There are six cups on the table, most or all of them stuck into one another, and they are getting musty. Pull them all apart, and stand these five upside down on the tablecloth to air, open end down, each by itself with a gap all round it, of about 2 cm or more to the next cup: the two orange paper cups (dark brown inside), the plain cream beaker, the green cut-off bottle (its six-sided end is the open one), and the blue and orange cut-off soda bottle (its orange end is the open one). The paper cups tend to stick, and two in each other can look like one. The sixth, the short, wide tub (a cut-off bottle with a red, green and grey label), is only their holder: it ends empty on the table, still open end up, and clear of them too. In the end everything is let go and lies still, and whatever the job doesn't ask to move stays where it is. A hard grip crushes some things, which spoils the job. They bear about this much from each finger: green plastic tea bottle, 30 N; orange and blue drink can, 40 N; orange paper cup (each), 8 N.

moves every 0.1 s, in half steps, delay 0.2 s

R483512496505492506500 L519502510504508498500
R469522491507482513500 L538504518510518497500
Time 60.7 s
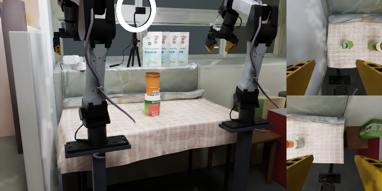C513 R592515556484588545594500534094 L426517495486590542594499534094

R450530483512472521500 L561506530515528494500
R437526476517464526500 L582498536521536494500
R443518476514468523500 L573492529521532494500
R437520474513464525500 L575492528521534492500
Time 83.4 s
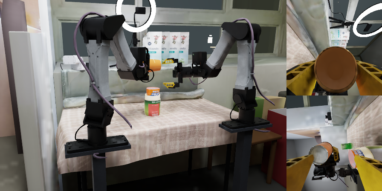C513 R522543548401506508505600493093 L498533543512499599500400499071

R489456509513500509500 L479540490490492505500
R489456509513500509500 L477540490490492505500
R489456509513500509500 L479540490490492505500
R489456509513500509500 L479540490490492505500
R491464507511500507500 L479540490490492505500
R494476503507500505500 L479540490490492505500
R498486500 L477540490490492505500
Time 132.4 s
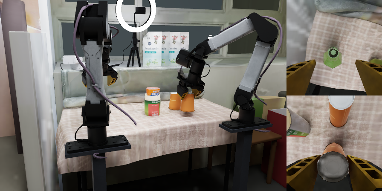C513 R550570529483592535591501542057 L445554517479591535583498555093

R512534497498504496500 L489542491496500502500
R512538497497504494500 L491558487494500503500
R514540495495504492500 L490562485492500503500
R514536495497504494500 L492560485492498501500
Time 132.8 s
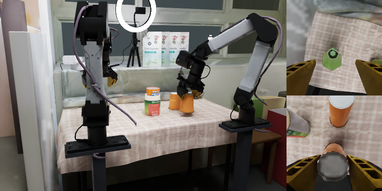C513 R550572529482592535591502542057 L445557518479591537584498555093

R514532495497504494500 L492552485494498501500
R514524495497504494500 L492544485494498501500
R514518497497504494500 L493538487494498501500
R512516497497504494500 L493536489494496501500
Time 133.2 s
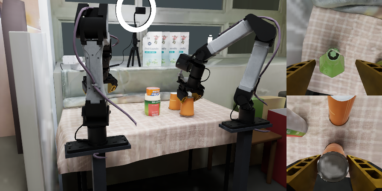C513 R550575529483592535591501542057 L445564517479591536584499554093

R512516497497504494500 L493538487496496500500
R512516497497504494500 L493538487496496500500
R512514497498504496500 L492536485494496501500
R512514497498504496500 L492528485494496501500
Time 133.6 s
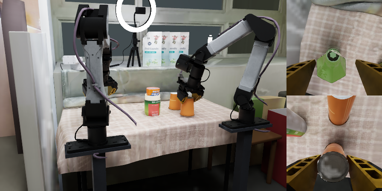C513 R550576529483592535591501542057 L445567517479591536585499553093

R510512497 L492522485494496501500
R508510497 L493518487
R508510499 L493518487
R506508499 L493518487
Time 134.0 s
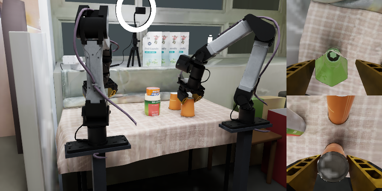C513 R551576529484592534591501541057 L445568517479591536585499553093

R506506499 L493518487
R506506499 L493518487
R506506499 L493518487
R506506499 L493514491
R506506499 L493508495
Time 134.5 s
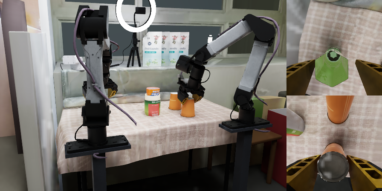C513 R551577529484593534591501541057 L445569517479591535584499554093

R504504500 L496504498
R504504500 L496502498
L496502498
L496502498
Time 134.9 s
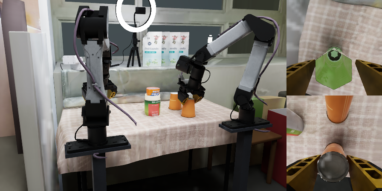C513 R551577529485593534591500541057 L445570516479592534584500554093

L496502498
L498502498
L498502498
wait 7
L498500500
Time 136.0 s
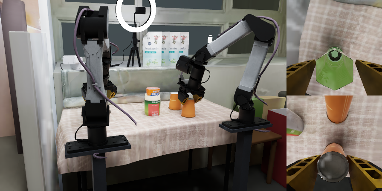C513 R551577529485593534592500540057 L444570516478592533584501554093

L498500498502496500500
R502502500500500498538 L498500498502498500461
R502502500500500498538 L498500498500498500461
R500498502500500500518 L498496500500498500481
R498496502 L498496500
R496496500 L498496502
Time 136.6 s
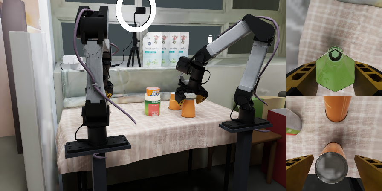C513 R552578529486593534592499540093 L444571515477592533583500555056

R496494500 L498496502
R483446510505500510500 L497450514510500501500
R470400517510500517500 L497404526518500502500
R466370520510500521500 L505380530520502496500
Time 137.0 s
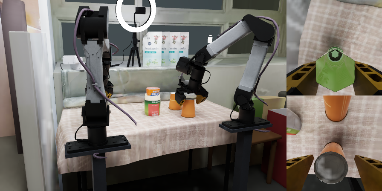C513 R553578528487593533592499540094 L444571515477592533583501556056

R464360522512500523500 L512366539527502491500
R472384525503500526500 L534382539528504479500
R469404531495500533500 L556406534527506467500
R464418540488498541500 L574416537528508457500
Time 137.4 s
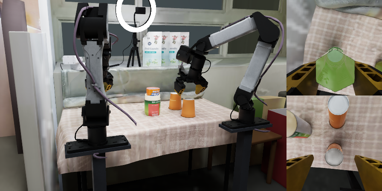C513 R551564530483592536592502540094 L445560517478591535583498556056

R460426536483494546500 L588414537529510451500
R453434535481490550500 L588416537529512449500
R447436532482488554500 L586420533529512449500
R452448521480486554500 L581432528529512447500
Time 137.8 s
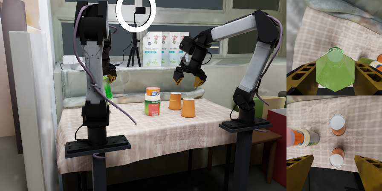C513 R549555537470590532592519533094 L451553521494590543581480555056

R457454513480486554500 L573438527531512447500
R458454506480486556500 L568444519531514447500
R462458502480486556500 L565456507525514447500
R466464498478488557500 L561464502521514448500
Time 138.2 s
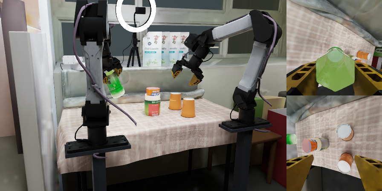C513 R544550544446581525584547528094 L462546527517581556574452547056

R469468495476490555500 L561460504523514447500
R471464495474490557500 L559456504525514447500
R474462497474492557500 L558454500523514447500
R475460495472492557500 L558456498521514448500
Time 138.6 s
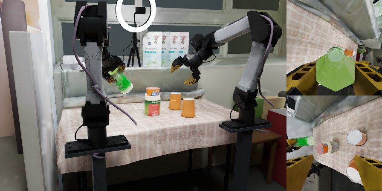C513 R541547547429568520570566526094 L467545530534570563564434540056

R477462492472490555500 L558456496521516448500
R479464492471490553500 L562458498520516446500
R483466490469490553500 L566460497520516444500
R487470487467490554500 L574466498516516446500
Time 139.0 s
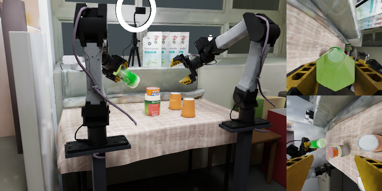C513 R538543551413546517549585520094 L473542534549551571548416527056

R490474485463490552500 L580478500511518447500
R492482483459490551500 L589492503505520447500
R492486485457490547500 L589508507501520450500
R478494484457490531500 L579512504497518454500
